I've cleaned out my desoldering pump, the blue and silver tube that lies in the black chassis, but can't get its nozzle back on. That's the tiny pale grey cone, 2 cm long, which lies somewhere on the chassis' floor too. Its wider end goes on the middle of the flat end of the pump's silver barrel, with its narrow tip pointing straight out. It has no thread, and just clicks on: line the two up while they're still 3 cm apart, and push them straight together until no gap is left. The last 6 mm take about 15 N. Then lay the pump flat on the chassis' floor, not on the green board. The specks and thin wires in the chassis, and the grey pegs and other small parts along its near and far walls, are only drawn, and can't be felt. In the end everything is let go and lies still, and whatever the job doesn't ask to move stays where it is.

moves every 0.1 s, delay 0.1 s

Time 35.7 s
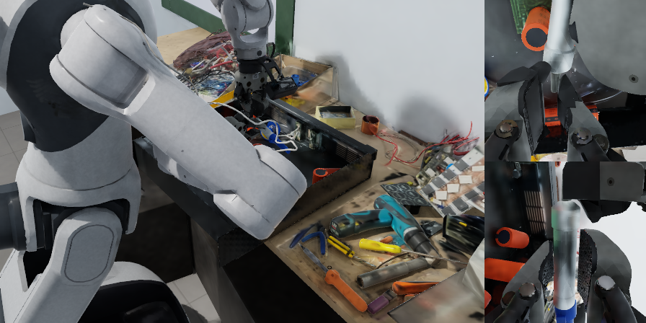C536 R507648495566525571522403513017e503610385 L502649504506599490418499443005e454534548

R495497504 L497498500
R495498504 L497498501
R496498503 L497498502e496501508
R497498502 L496499504e496502509
R498499501 L496499504
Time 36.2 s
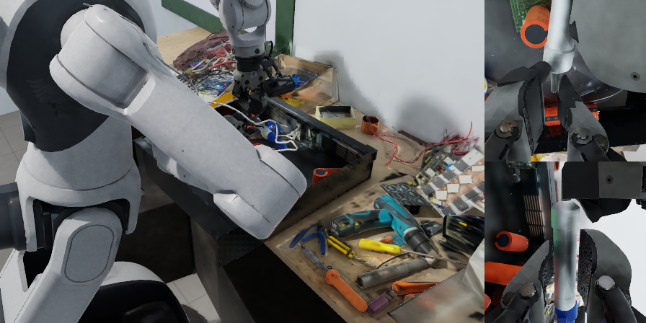C536 R506648496565524572522403513017e503610385 L501649505506599488417499444005e452534550

L498500503
L499500502
L499500502
L499500502
L499500502
L499500502
hold
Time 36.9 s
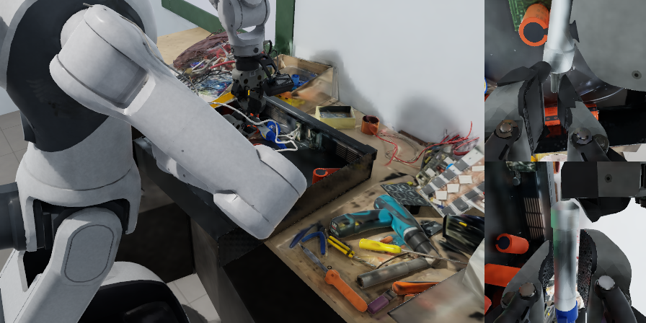C536 R505647496564524573522403513017e503610385 L500649506506599488417498444005e452534552

hold
hold
L499500501501500500514
L499500501501500500513
L500500500500500500510
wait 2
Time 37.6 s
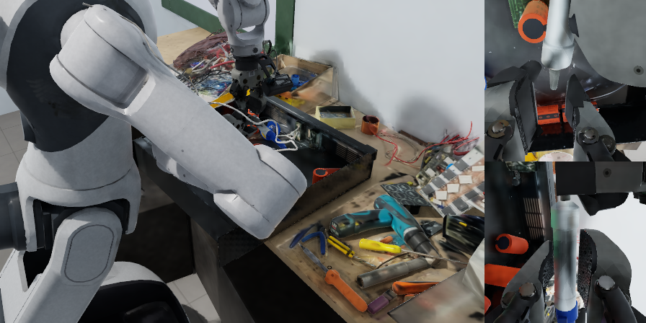C536 R505647496564524573522403513017e503610385 L500649506506599488417498444017e451534552

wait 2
R499502498498499503490 L495497513
R497504497496499507490 L489494527
R498501498498499505490 L490495524
R495500500497499506490 L491494524500500500510
R491505500495499509490 L490492529500501500510
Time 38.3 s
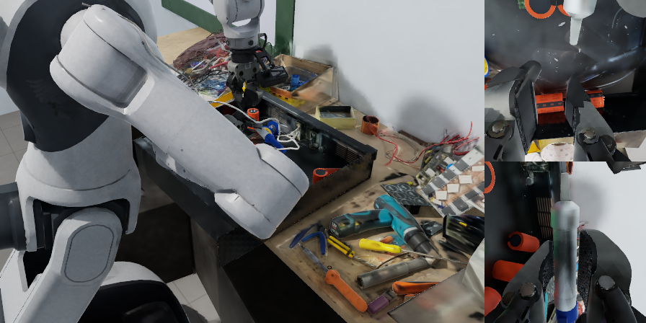C536 R504649495561533572530406517017e503609384 L497647514507599488417499444018e446532557

R490502502496499508490e497503497 L491493530500500500506e480500522
R490503502495498509490e496504498 L492492529500499500512e479502522
R487506501494498511490 L491491531499500501512
R488504502495499510490 L492490533500500501507
R487504503495499510490 L493490534500499500512
